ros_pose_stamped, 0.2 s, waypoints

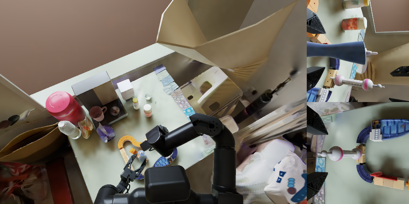R 367 -55 271, 19 -32 -93, 86 52 0, 71. L 263 129 137, 84 -48 -26, -49 -87 1, 63. Camera 64 28 1450, 42 1 -91, 0 -100 -1
right_pose: {position: {x: 0.3671, y: -0.0549, z: 0.2713}, orientation: {x: 0.482, y: 0.856, z: -0.094, w: 0.162}}
right_gripper: {position: 0.0710}
left_pose: {position: {x: 0.2633, y: 0.1290, z: 0.1371}, orientation: {x: 0.768, y: -0.199, z: 0.587, w: 0.160}}
left_gripper: {position: 0.0634}

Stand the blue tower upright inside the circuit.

right_pose: {position: {x: 0.3672, y: -0.0549, z: 0.2713}, orientation: {x: 0.482, y: 0.856, z: -0.094, w: 0.162}}
right_gripper: {position: 0.0716}
left_pose: {position: {x: 0.2541, y: 0.1358, z: 0.1412}, orientation: {x: 0.769, y: -0.200, z: 0.586, w: 0.159}}
left_gripper: {position: 0.0642}
